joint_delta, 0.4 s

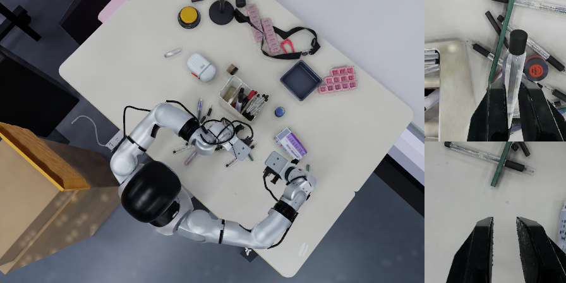R joints -76 -76 69 28 36 -3 86, 295 -208 133, -4 53 -85, 100 7 -1, 16. L joints -105 18 -67 1 -25 85 -58, 280 -52 150, 18 -20 -96, -98 6 -20, 9. Camera 138 -98 1328, 8 8 -99, 63 -77 -1

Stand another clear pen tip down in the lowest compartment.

R500500500500500500500499 L539482658584451563681491
